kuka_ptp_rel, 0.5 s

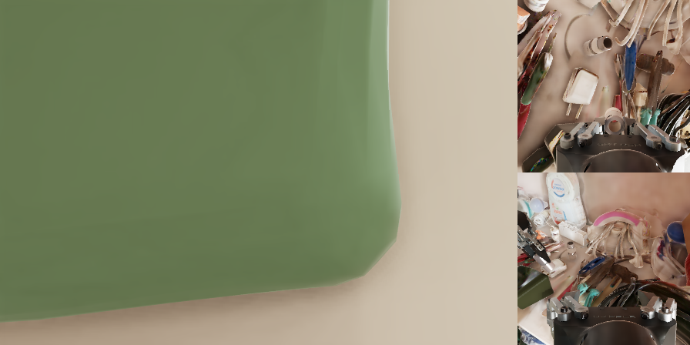R joints -98 59 53 128 20 -35 -30, 370 -262 155, 71 37 -60, 47 -88 1, 84. L joints 2 -54 50 -98 -145 20 -48, 428 -62 83, 10 -55 -83, 8 -82 56, 26. Camera 428 245 1142, -1 -24 -97, -100 4 0

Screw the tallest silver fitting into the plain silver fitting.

R: PTP_REL {A1 14.89, A2 -7.63, A3 -15.10, A4 -8.57, A5 0.96, A6 1.18, A7 0.26}
R: GRIP(67.2)
L: PTP_REL {A1 6.18, A2 8.89, A3 -3.34, A4 -8.27, A5 2.96, A6 -7.34, A7 11.03}
L: GRIP(0.0)
